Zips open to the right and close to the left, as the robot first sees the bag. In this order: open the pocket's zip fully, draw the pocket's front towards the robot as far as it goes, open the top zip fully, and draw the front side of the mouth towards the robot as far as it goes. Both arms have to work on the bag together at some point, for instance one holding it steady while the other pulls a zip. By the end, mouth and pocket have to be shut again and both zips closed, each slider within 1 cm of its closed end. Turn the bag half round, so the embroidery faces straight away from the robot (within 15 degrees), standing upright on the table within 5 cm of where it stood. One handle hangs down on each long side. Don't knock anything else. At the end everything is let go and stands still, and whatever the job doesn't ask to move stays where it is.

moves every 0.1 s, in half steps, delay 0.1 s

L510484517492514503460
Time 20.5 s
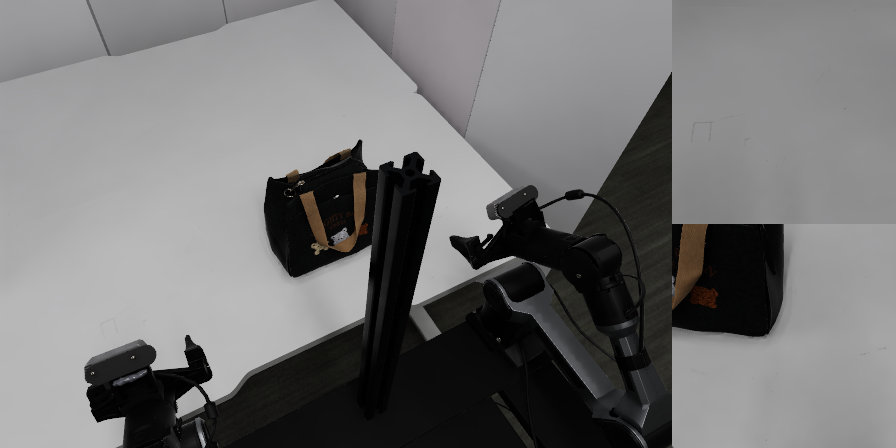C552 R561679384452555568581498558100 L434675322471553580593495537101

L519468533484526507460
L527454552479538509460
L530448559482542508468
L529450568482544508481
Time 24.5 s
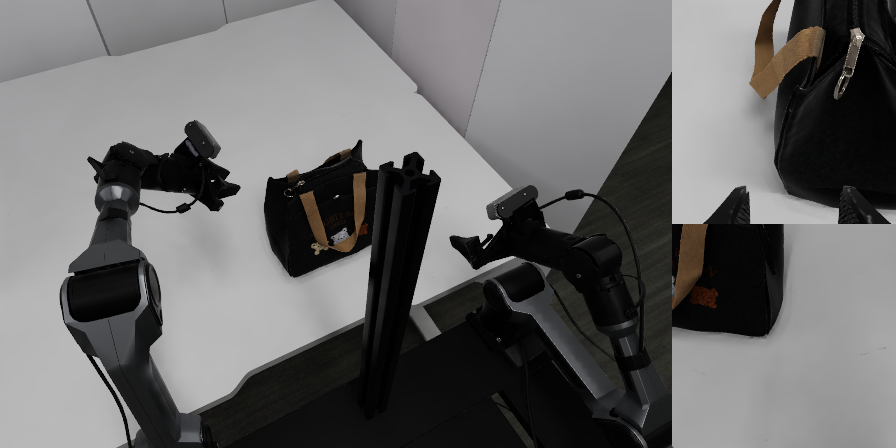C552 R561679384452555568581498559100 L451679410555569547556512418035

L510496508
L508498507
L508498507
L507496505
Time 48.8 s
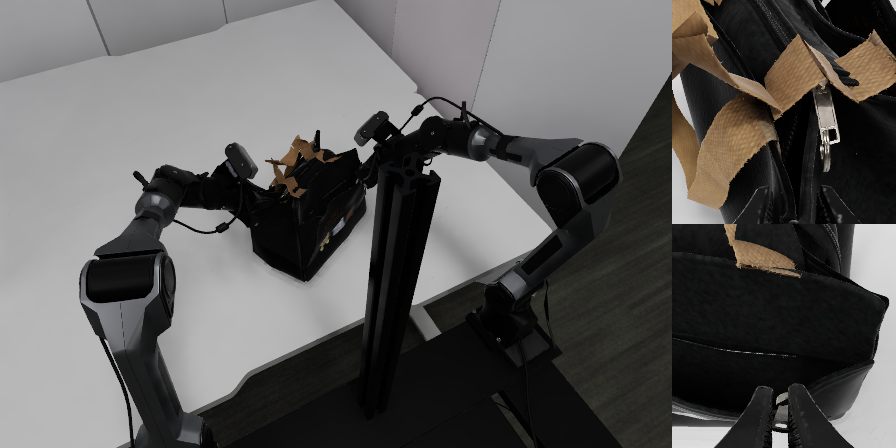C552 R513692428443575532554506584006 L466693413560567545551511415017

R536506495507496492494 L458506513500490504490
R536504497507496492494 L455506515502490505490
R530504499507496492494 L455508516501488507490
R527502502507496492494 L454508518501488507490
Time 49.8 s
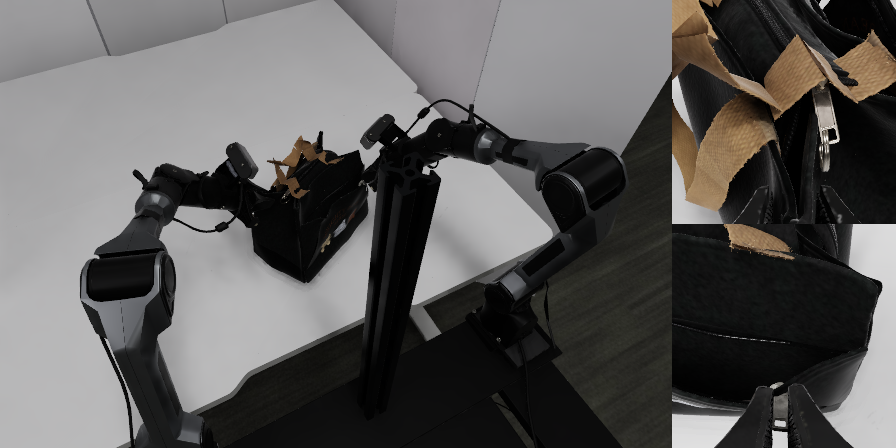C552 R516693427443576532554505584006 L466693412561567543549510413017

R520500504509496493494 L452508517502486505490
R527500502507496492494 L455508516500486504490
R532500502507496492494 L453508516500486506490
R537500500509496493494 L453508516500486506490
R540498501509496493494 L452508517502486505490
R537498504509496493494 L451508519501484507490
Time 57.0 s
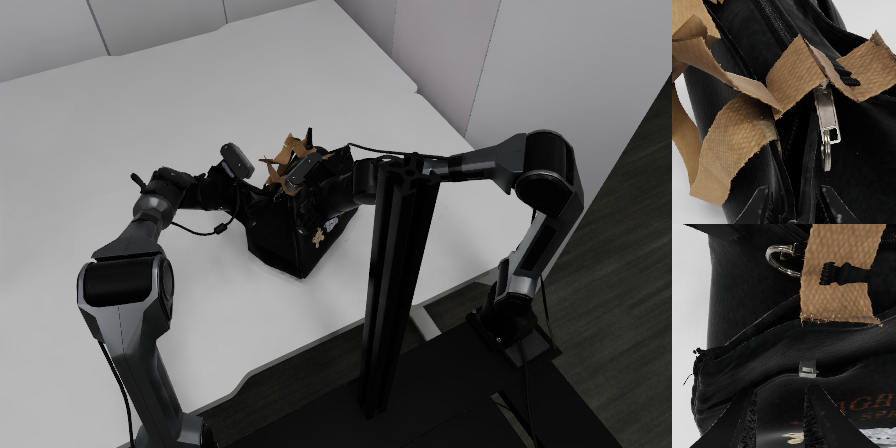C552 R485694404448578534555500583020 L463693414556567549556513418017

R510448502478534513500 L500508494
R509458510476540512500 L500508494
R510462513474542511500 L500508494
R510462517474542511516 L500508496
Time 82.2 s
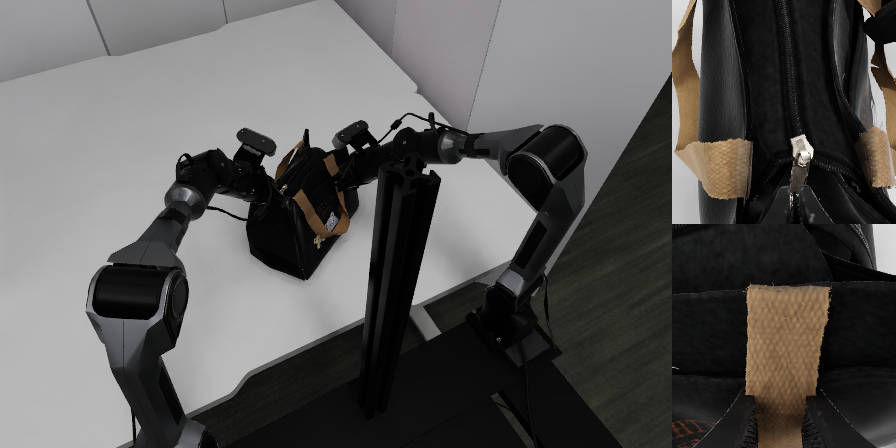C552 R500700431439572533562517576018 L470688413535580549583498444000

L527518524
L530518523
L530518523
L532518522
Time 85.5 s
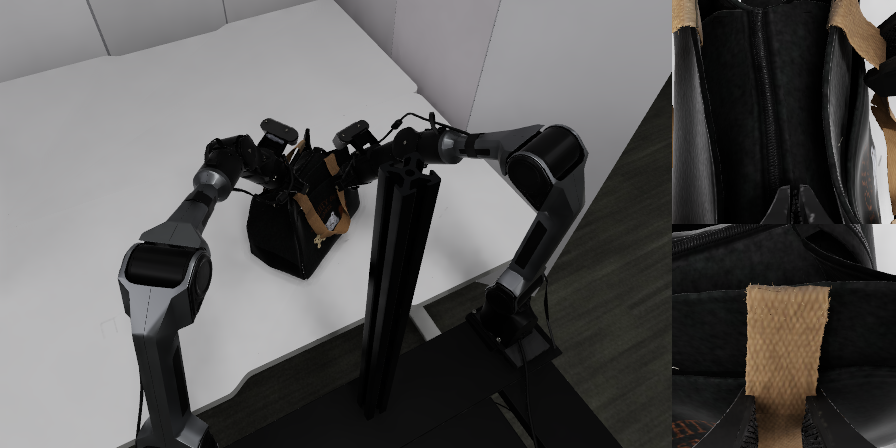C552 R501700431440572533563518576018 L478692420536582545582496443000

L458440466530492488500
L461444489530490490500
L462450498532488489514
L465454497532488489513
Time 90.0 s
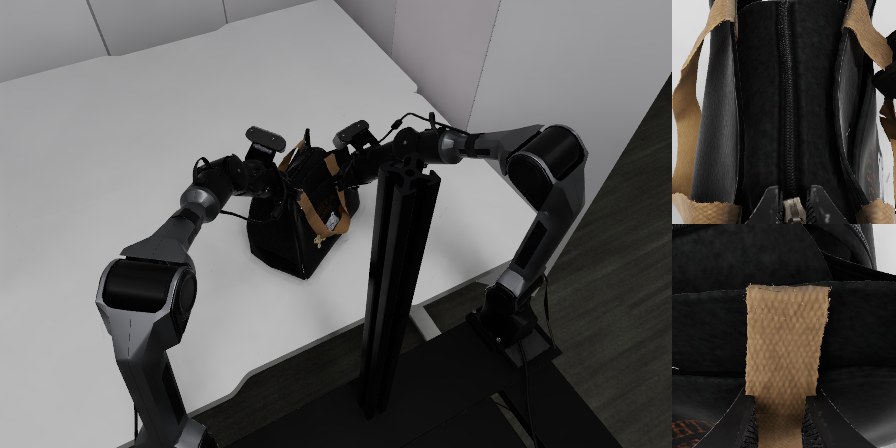C552 R501700431440572533563518576018 L475689418535574558587498450008

L501514503
L502514501
L500512500
L500510500
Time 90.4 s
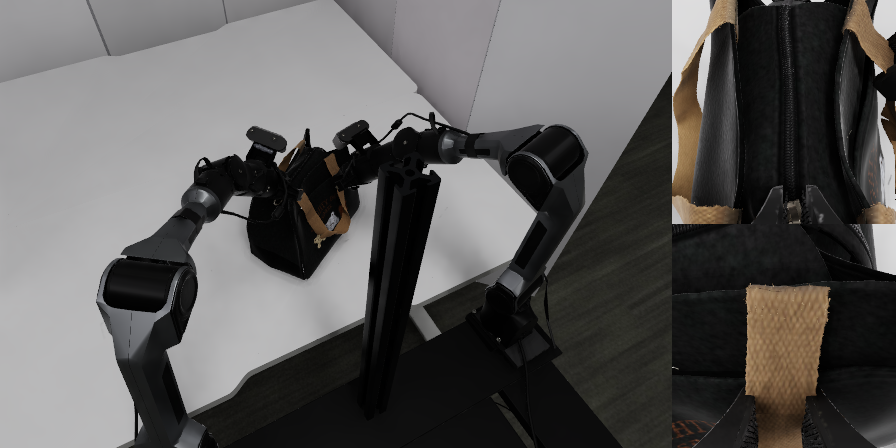C552 R501700431440572533563518576018 L475689419535574558587498450005

L500508500
L500506500
hold
hold
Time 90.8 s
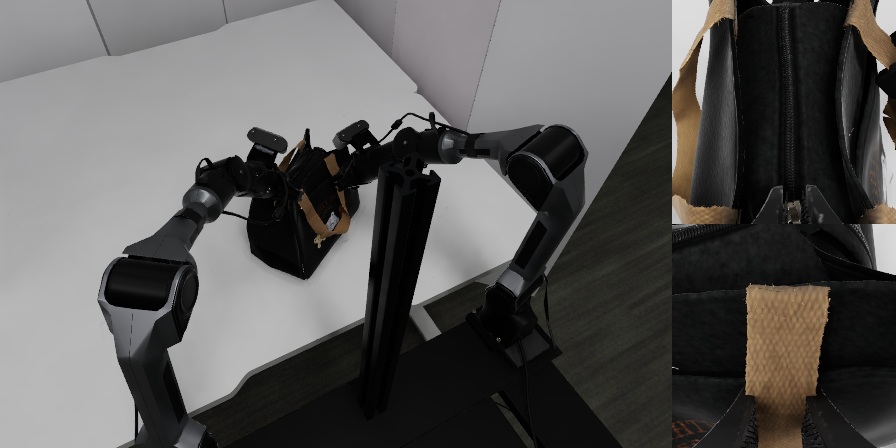C552 R501700431440572533563518576018 L475690419534574558587498450005

hold
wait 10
L500500500500500500495
L500500500500500500495
hold
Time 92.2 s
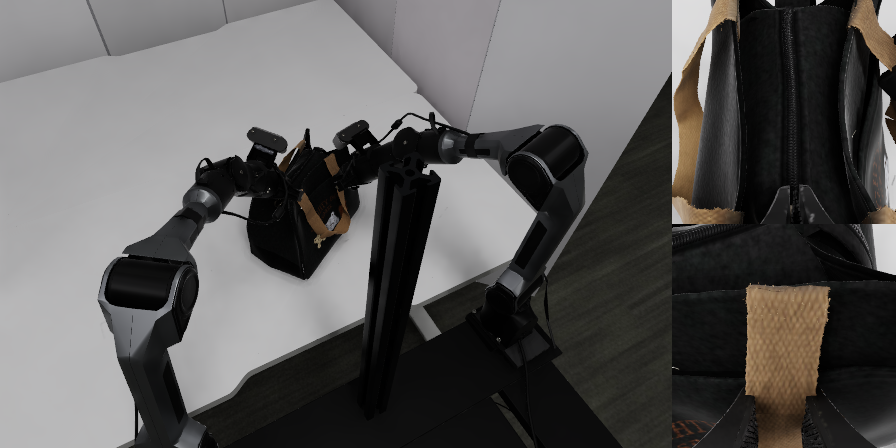C552 R501700431440572533563518576018 L475690419534574558587499451000

L501502496
hold
L504500501493500501506
L507498505487500506500
L508496507484500509500
L510496508481502510500
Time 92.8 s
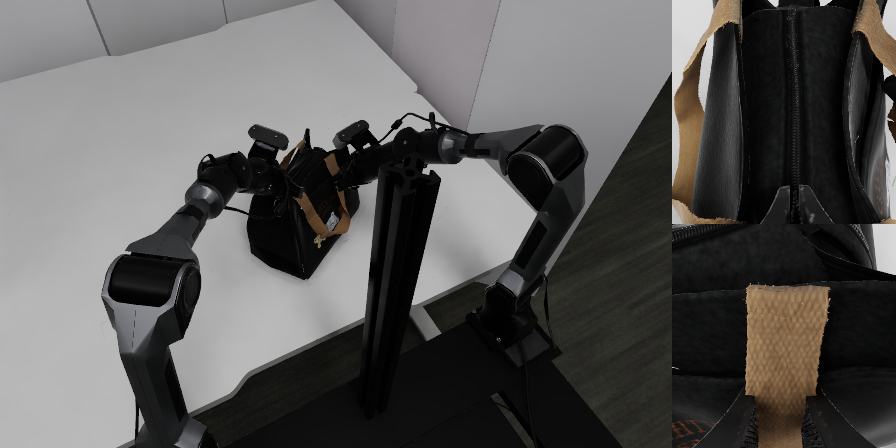C552 R501700431440572533563518576018 L475690420533576556587498451000

L507498505484502509500
L507500505486502507500
L508500507487500506500
L508500507490500504500
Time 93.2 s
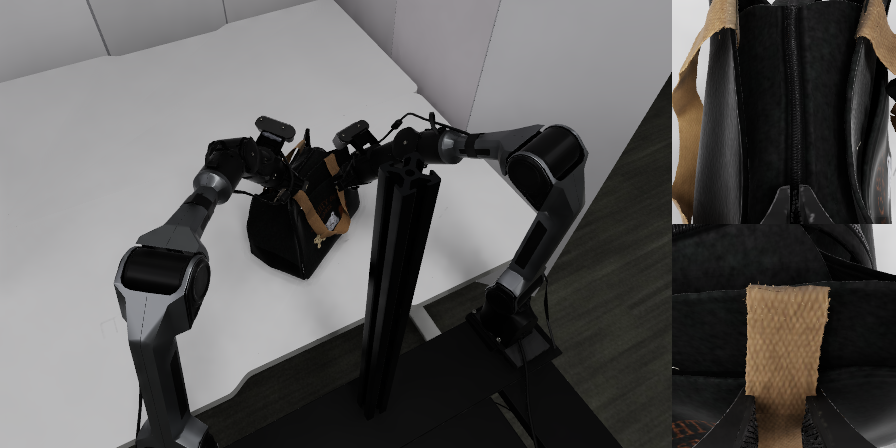C552 R501700431440572533563518576018 L476689422529581550587499451000

L510500508493500501500
L510498508
L510498506
L510498508
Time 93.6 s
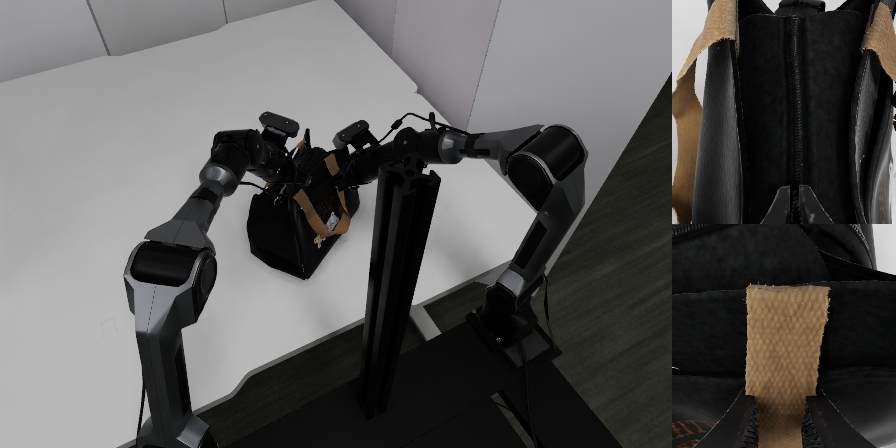C552 R501700431440572533563518576018 L477690424528583548587498452000

L511498511
L511498511
L509498506
L506498500
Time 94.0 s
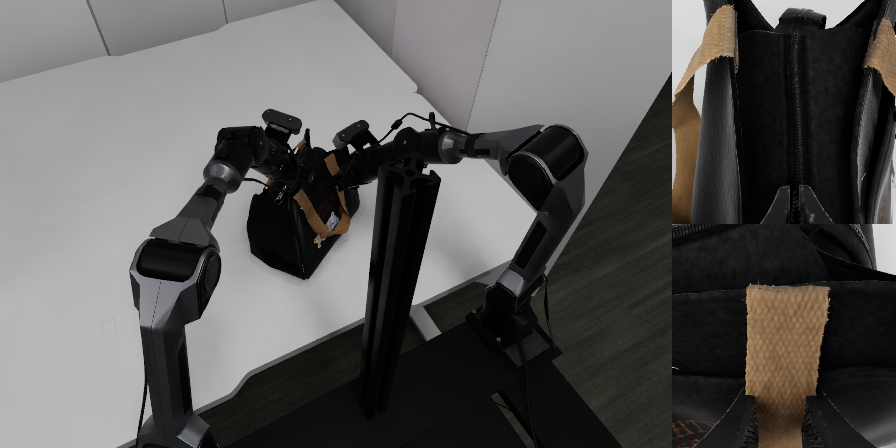C552 R501700431440572533563518576018 L478690426528583547587498452000

L503496497
L503496497
L503498497
L503498497
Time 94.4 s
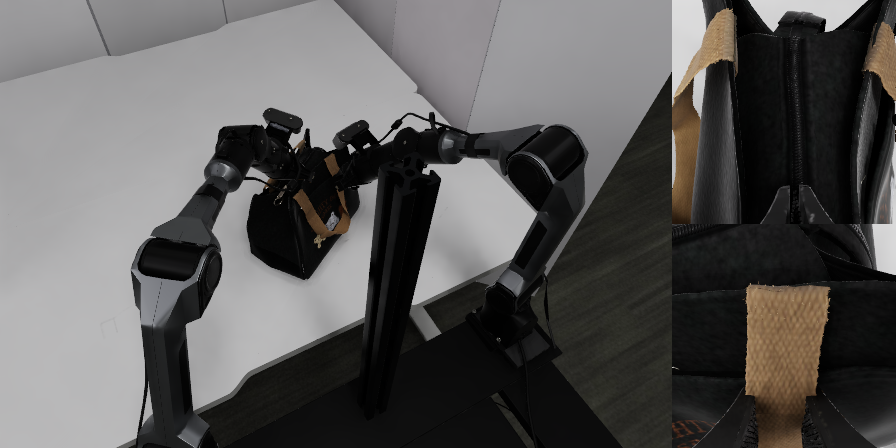C552 R501700431440572533563518576018 L479689427528584547587498451000

hold
hold
hold
hold
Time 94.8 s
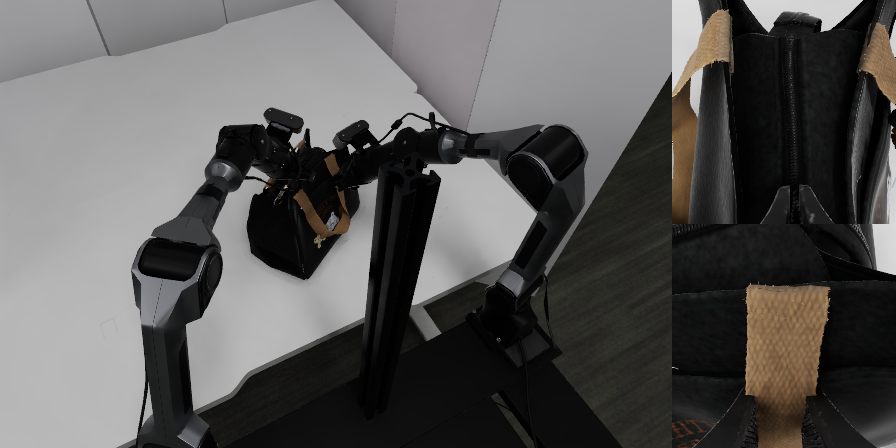C552 R501700431440572533563518576018 L479689426528584547587498451000

L493488486510490496514
L485474473522480489510
L475468460534474485500
L470462458541472484500
L466468456545474485500
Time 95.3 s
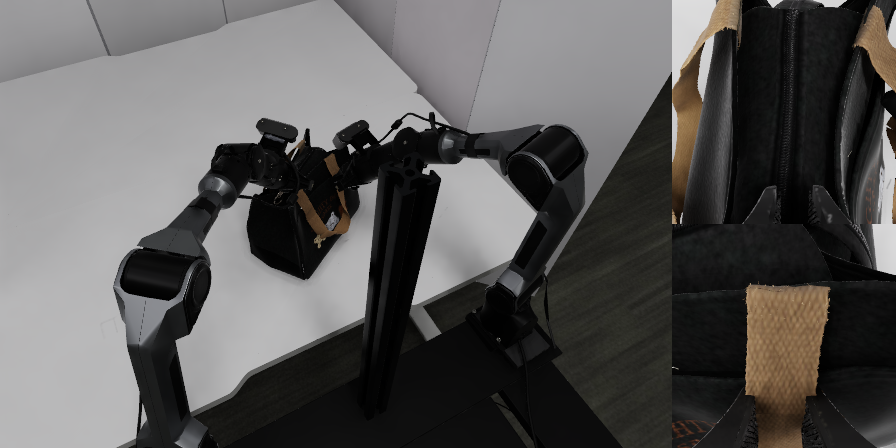C552 R501700431440572533563518576018 L477688420527578556591497460011

L467474454547476484500
L468484457551480486500
L470488462553482485500
L476494473557486486500
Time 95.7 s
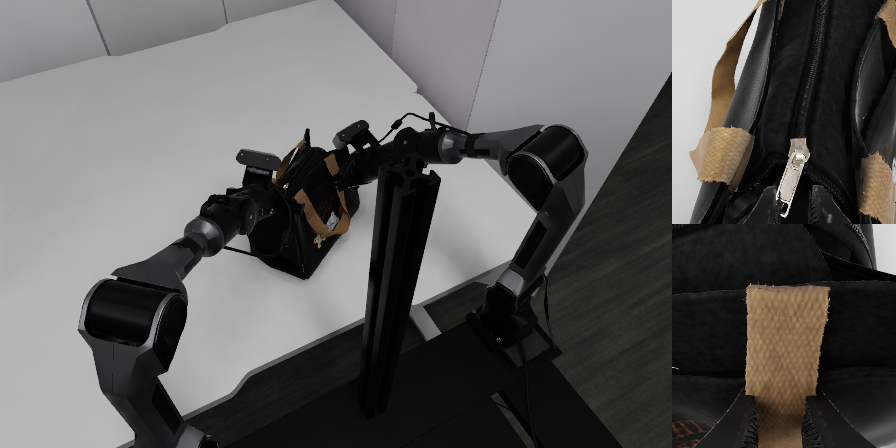C552 R501700431440572533563518576018 L472690411524563574596498471011

L475498481556486490500
L480488492542488491500
L487488499540492492500
L491498505537494493500
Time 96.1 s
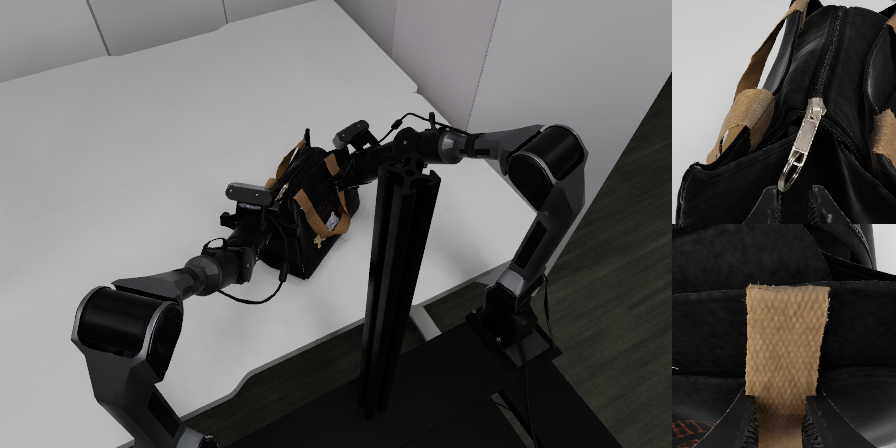C552 R501700431440572533563518576018 L469693407521543588597499477011

L492504503535496493500
L495500502528496494500
L496494505526498493500
L497494507527498496500
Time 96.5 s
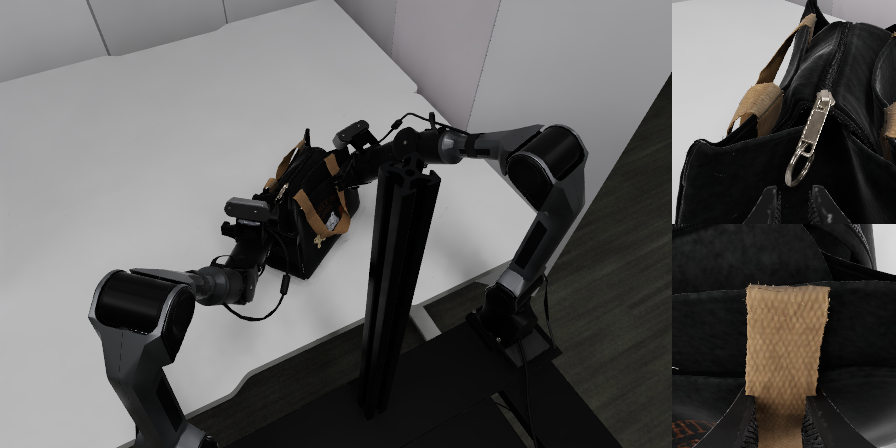C552 R501700431440572533563518576018 L469696407520530593598499479011

L497496507530498495500
L495496507530498495500
L496492505524498494500
L495488502517500496500
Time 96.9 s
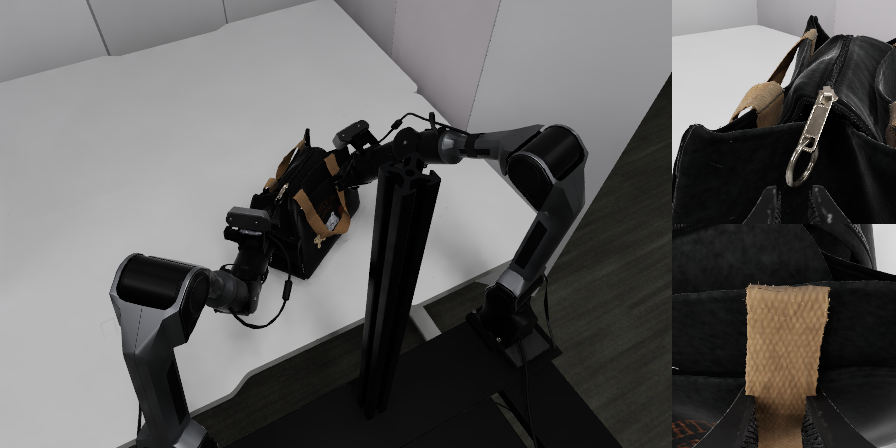C552 R501700431440572533563518576018 L469698409520518596598499480011

L494484500512500498500
L494484500509498499500
L490486498506498500500
L490488498506498500500
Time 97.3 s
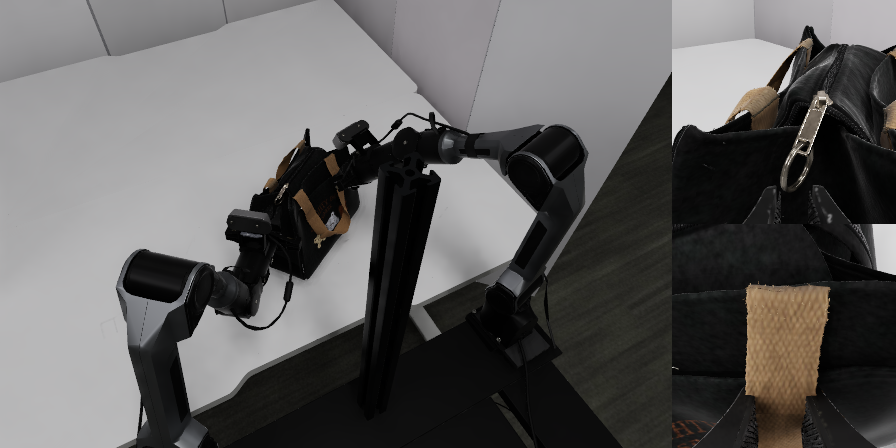C552 R501700431440572533563518576018 L470698409521515597598499479011

L492490499506498500500
L494490500
L496494500
hold
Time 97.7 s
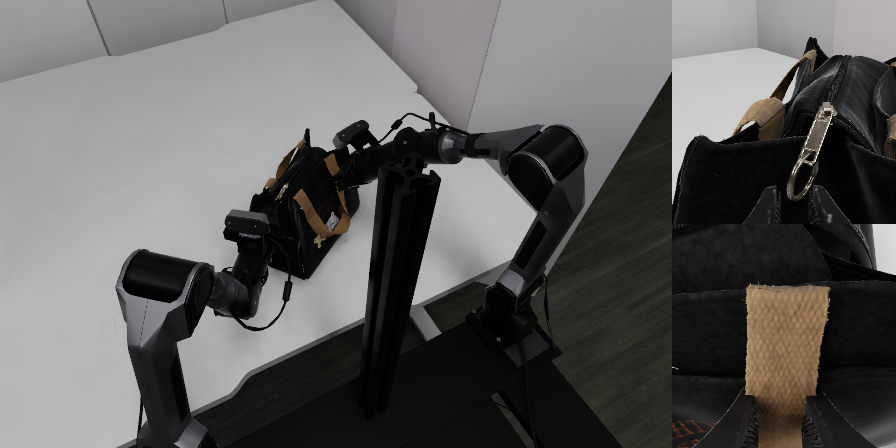C552 R501700431440572533563518576018 L469696409521512597598499479011

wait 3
L503500508
L506502517
L508502523
L509504525
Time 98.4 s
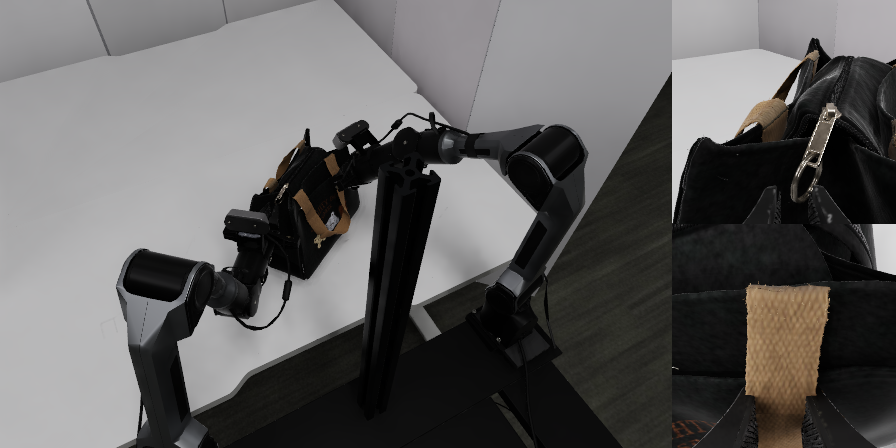C552 R501700431440572533563518576018 L469696410520511597598499480011

L509504521
L510506517
L514506512
L517506511
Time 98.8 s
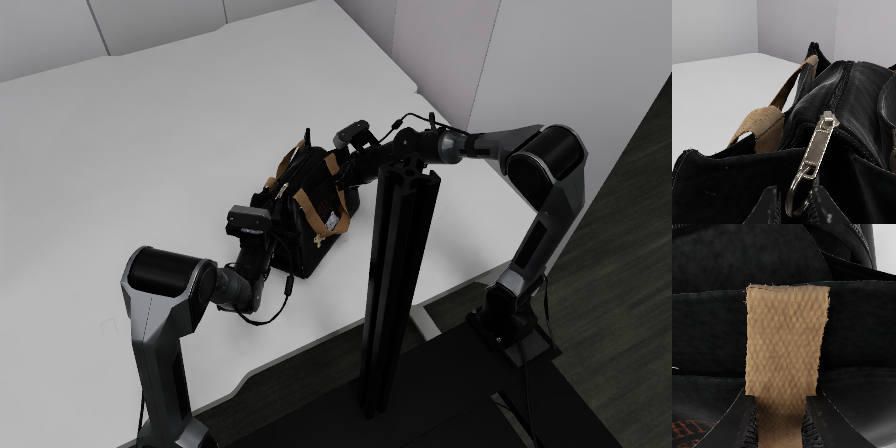C552 R501700432440572534563518575018 L470696412520511597598500479011

L519504507
L520504504
L516504502
L514504503
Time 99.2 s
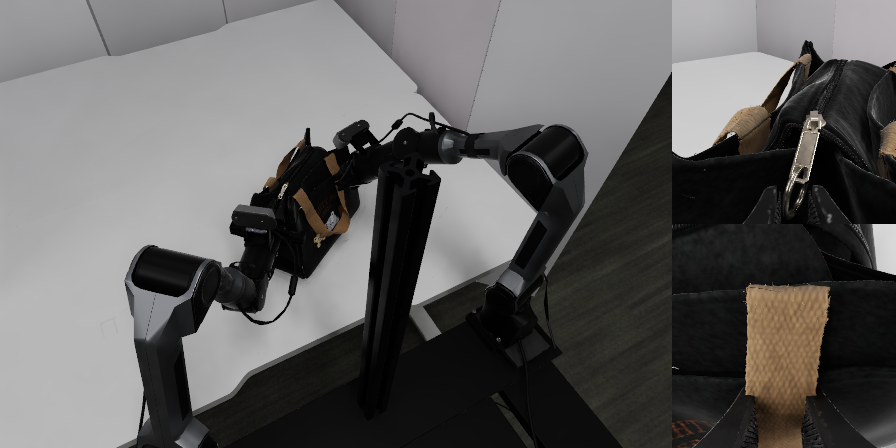C552 R501700432440572534563518575018 L472697413520511597598500480011

L509502504
L509502504
L509502506
L509502506
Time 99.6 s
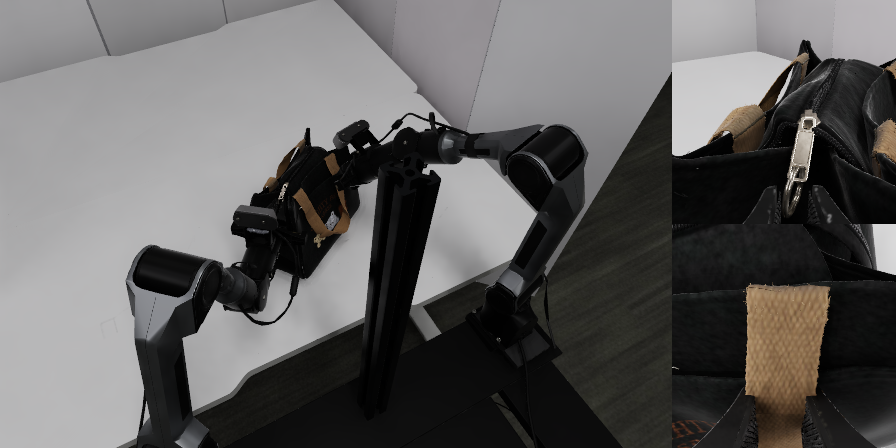C552 R501700432440572534563518575018 L472697413520511597598500480011

L507504503
L504504501
L502504501
L502502501
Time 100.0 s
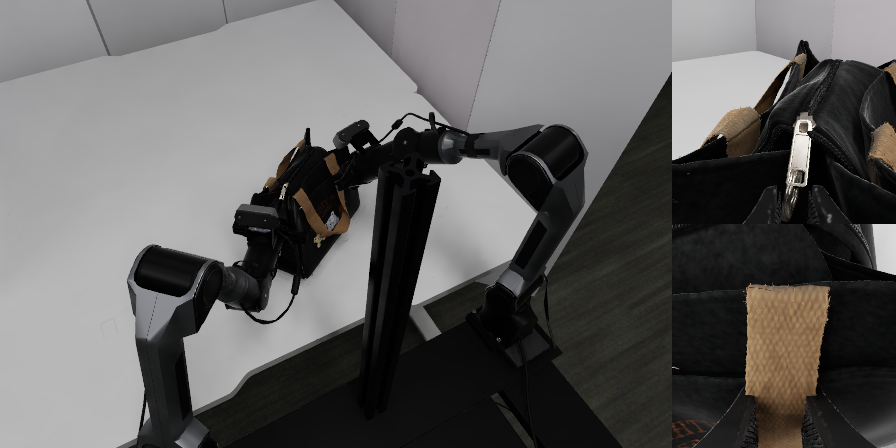C552 R501700432440572534563518575018 L473697413520511597598499480011

hold
L504504500
L504506500
L506506502
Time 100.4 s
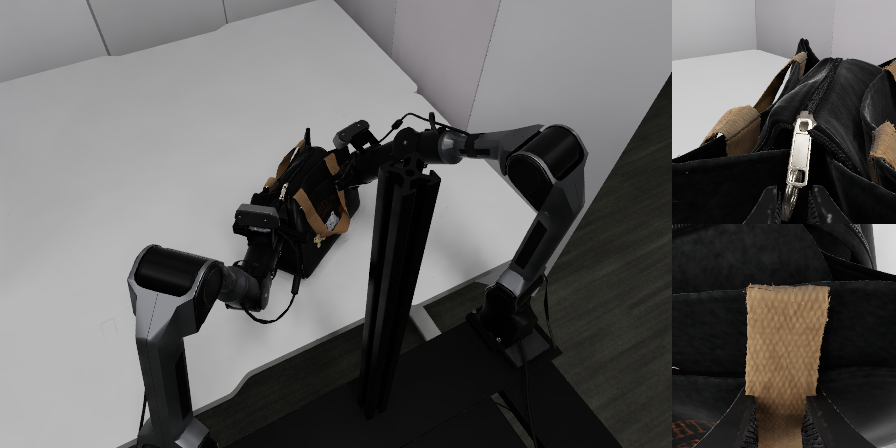C552 R501700432440572534563518575018 L473697413520512597598499480011

L506504502
L506500502
L506498500
L504498500500502500490
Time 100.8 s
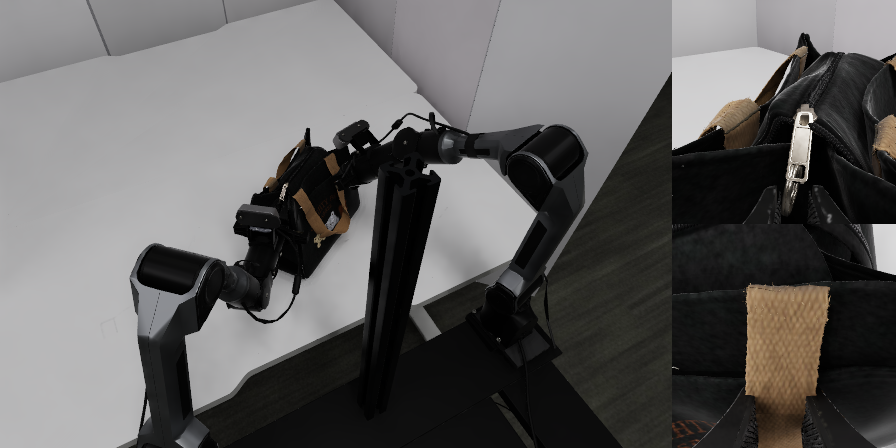C552 R501700432440572534563518575018 L473698414520512597598499480011

L504498500500502500490
L507498499
L507498499
L507498499
L507498499
L507498499
L504498500
L504498500
L504498500
L504500500
hold
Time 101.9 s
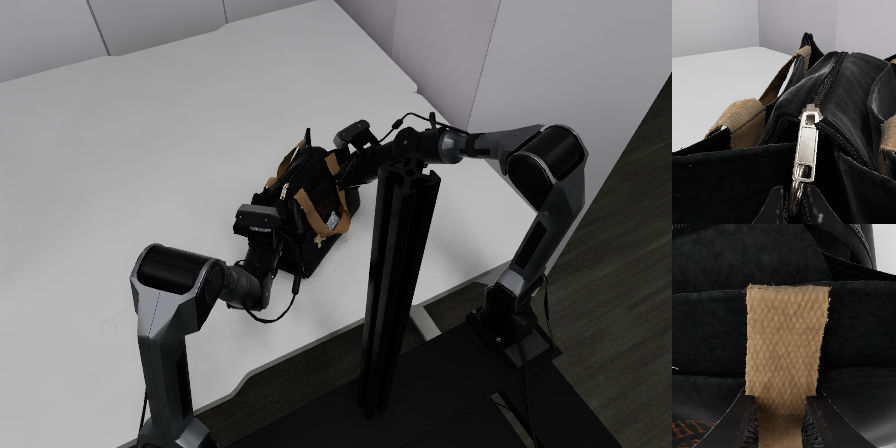C552 R501700432440572534563518575018 L473698414519512597598500481005

hold
L503494499
L502488501
L504486501
L504482500
L504478501
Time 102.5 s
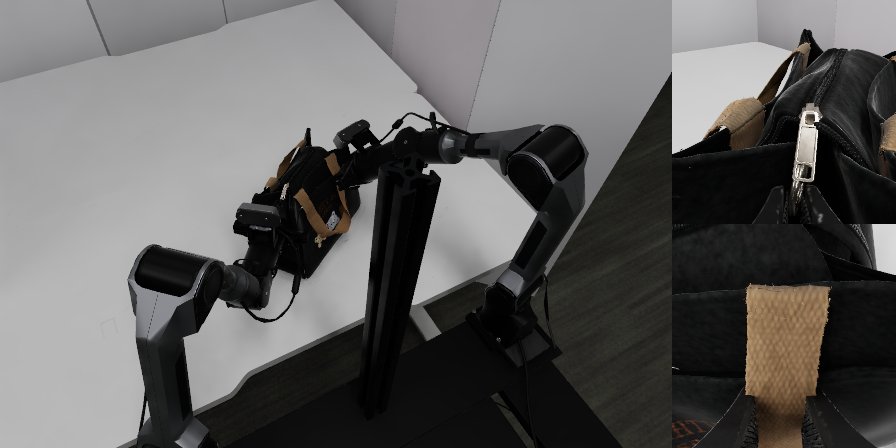C552 R501700432440572534563518575018 L473698414519514597598500480005

L504476501
L504476501505500498496
L504476501508500497496
L504478501508500497496
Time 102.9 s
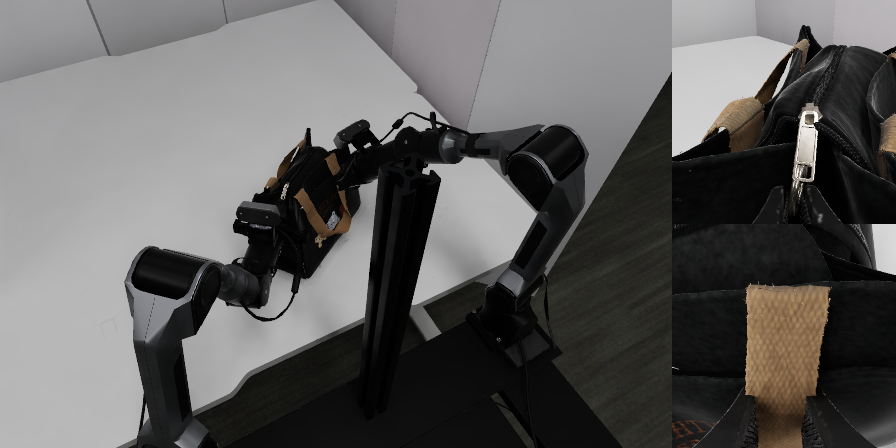C552 R501700432440572534563517576018 L473698414520516597598500480005

L504478501508500497496
L504476501508500497496
L504476501508500497496
R496500500 L504478501508498497496
L504480501508500497496
R496500499 L498486499503500497496
R496500499 L492490499501500498496
R496500500 L490490498
